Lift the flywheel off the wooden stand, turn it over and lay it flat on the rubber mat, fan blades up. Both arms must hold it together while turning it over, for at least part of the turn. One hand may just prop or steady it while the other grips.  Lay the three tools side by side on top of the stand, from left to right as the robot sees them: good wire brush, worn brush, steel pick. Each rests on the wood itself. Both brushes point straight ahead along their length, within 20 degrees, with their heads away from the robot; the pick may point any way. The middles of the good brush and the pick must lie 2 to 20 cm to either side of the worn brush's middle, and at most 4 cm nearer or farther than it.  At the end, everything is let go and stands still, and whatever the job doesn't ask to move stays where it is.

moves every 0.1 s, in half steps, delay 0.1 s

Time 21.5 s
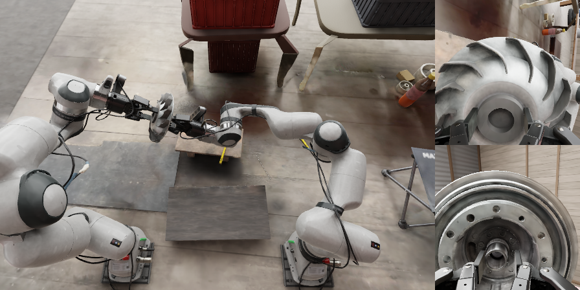C563 R441714391415447500447585501042e603705358 L436708393585553500553415500062e389631281

R571538515497502486500 L484492497
R561532514499500486500 L484492495
R559524514501498482500 L484498495500502504490
R557530514498500478500e538436477 L483504493498502506490
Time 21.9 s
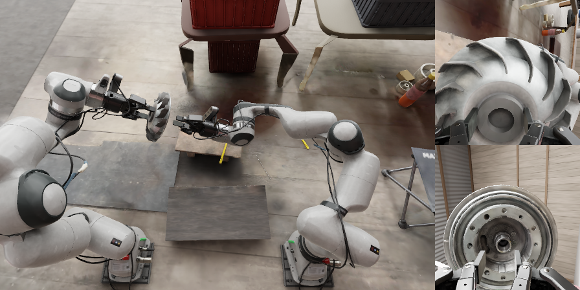C563 R454719393411454501454589501042e614699355 L433707393584554500554416500062e389631281

R567532517498500474500 L481508491499500508490
R575528517500500476500 L481514489501500510490
R571530517502500474500 L481522487501500514490
R571532515500500474500 L485528485499500516490
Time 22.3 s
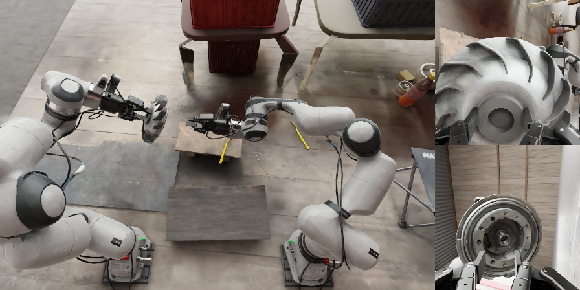C563 R467724396405470500470595502042e622686349 L429710392581559499559419500062e389631280

R571530515502500474500 L485532487501500516490
R573528517502500474500 L483532487501500516490
R571530517502500474500 L481532485501500518490
R571530515504498474500 L481532483501500518490
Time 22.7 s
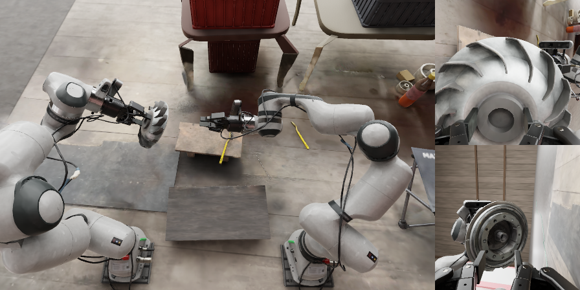C563 R480730398401488499488599504042e627674341 L426716389574567499567426500062e389631277

R571528517504498474500e495436456 L483532487501500518490
R574528519502500476500e489438457 L483532485501500518490
R573528515502500476500 L481534485501502518490
R573528515502500476500 L481532487501500518490
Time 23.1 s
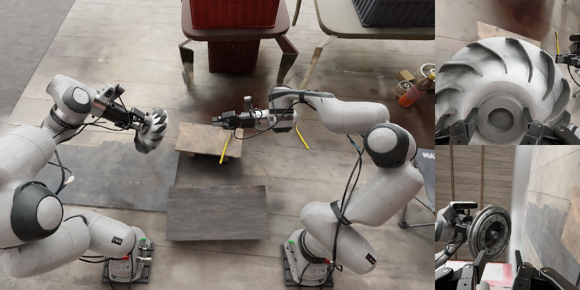C563 R494735401400507497506599508042e626662333 L423723386565576499576435500062e389631275

R573526517502500476500 L481530487501500518490
R575526517504498476500 L481532487501502520490
R575528515504498474500 L481532485503502520490
R573526517502500474500 L479532485503502520490
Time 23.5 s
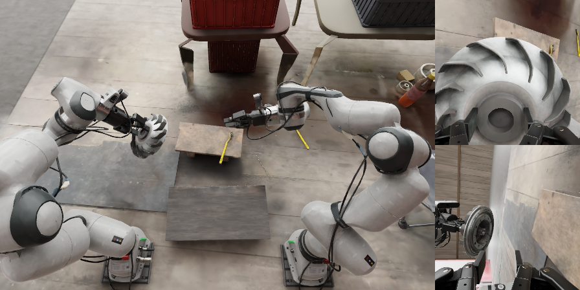C563 R508741403403525496524596512042e624653325 L420730384556583499583444500062e389632273

R573524517502500476500 L479532487503502518490
R573526517504500476500 L481530487501502518490
R576526519504500476500 L479532489501502520490
R576524519504500474500 L479532489503502520490
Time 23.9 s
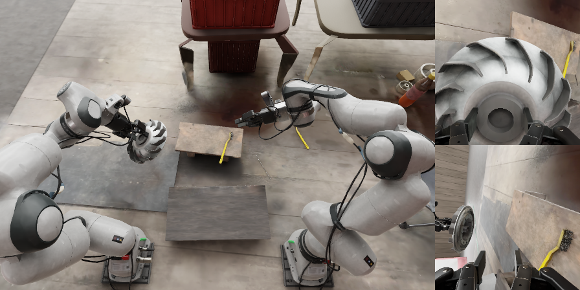C563 R522747405409542496541590516042e620648320 L417737381546589499589454500062e390632271

R573522517502500474500 L479532487503502520490
R573522517502500476500 L479530487503502520490
R573524517504500476500 L479530487501504520490
R576526519504500476500 L479530489503504520490
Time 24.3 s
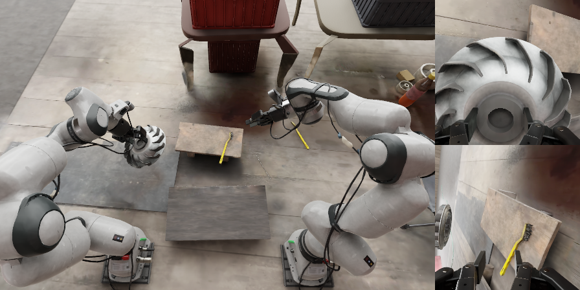C563 R536752408419558496556580519042e616644316 L414744378534594499594466501062e391632270

R574524519504500474500 L477532490503504520490
R574524519504500476500e479490493 L477532492503504520490
R574524519504502476500 L477530490501504520490
R573524517504502476500 L477530492504504522490
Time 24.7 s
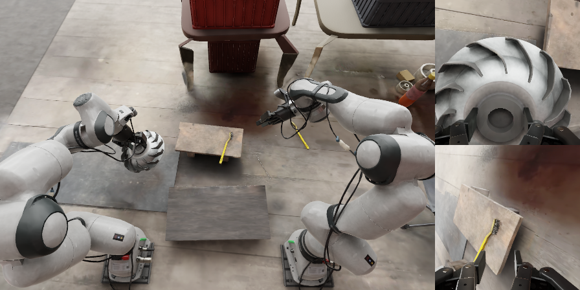C563 R550757410430572497569568523042e613642315 L410750376523597499597477501062e393631269

R574524519504500474500 L477532494504504522490
R576524519504500474500 L479532491503504520490
R576522519504500474500 L477532492501506520490
R575522517502500474500 L480532495503506518490
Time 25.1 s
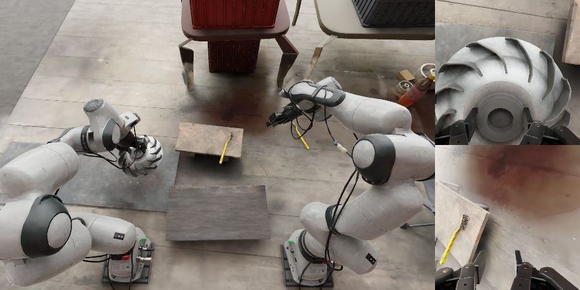C563 R564762413445583499580554527042e611642314 L407757373511599499599489502062e395631270

R575522517502498474500 L482532497503506516490
R576522519502498476500 L486532499503506514490
R576524519502498476500 L488532501503506510490
R576524519502498476500 L490534503503506508490
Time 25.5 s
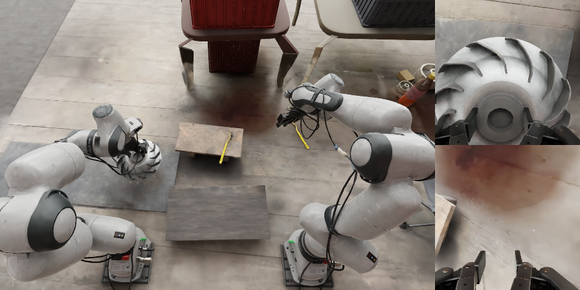C563 R579767415461592499588538530042e611642315 L405764371503600499600497502062e397631274

R574524519502498476500 L492534503502506506490
R576522519502498476500 L494534502502506506490
R576524519500498474500 L496534502502508504490
R570522519500498476500 L494532504502508504490
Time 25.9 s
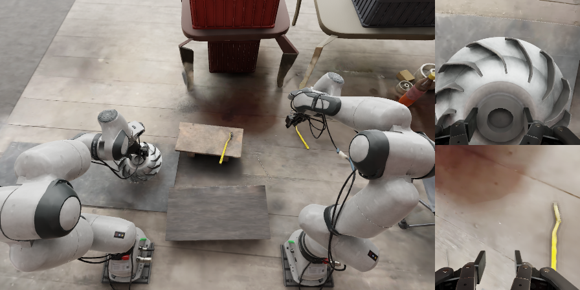C563 R593772418478597499591521534042e612643317 L404771371501600499600499502062e398631280

R545514515501500486500 L496520502502508502490
R541510511501502488500 L496514504504506502490
R541508509501500488500 L498512502504506502490
R541508511501500488500 L498516500502508502490
